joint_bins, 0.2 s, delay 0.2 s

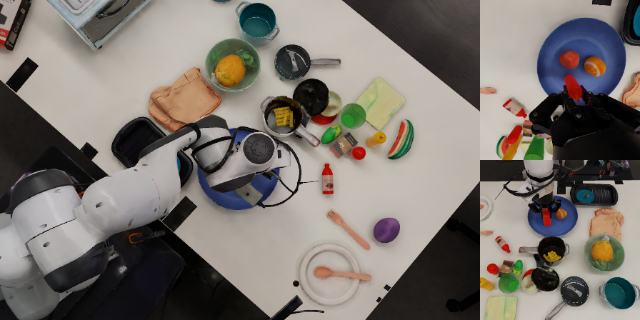R joints -23 24 -1 -116 2 140 -25, 554 -234 84, 0 1 -100, -1 100 1, 34. Camera 415 -299 1410, 9 8 -99, 66 -75 0

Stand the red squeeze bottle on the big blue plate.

128 128 128 128 128 128 128 1
